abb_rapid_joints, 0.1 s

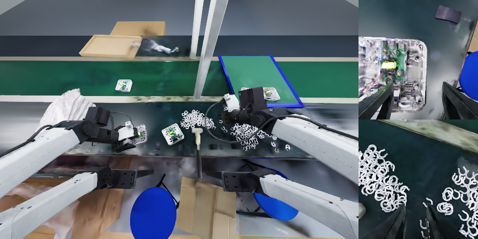R joints 13 77 42 -26 -5 -7, 304 -224 89, 47 20 -86, 37 -93 -1, 27. L joints 2 69 31 -48 25 70, 174 244 48, 8 -42 -90, -94 -34 7, 61. Camera 57 -5 562, 42 2 -91, 2 -100 -1
T_ROB_R: MoveAbsJ [13.3,76.8,42.2,-25.6,-4.5,-6.7], vmax, fine, tool0;
T_ROB_R: g_MoveTo 27.5;
T_ROB_L: MoveAbsJ [1.6,68.6,30.8,-47.7,25.0,69.8], vmax, fine, tool0;
T_ROB_L: g_MoveTo 61.3;

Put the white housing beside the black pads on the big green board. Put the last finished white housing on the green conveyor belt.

T_ROB_R: MoveAbsJ [31.1,74.7,40.7,-23.3,6.0,9.4], vmax, fine, tool0;
T_ROB_R: g_MoveTo 28.1;
T_ROB_L: MoveAbsJ [1.6,67.7,31.3,-46.4,27.4,74.1], vmax, fine, tool0;
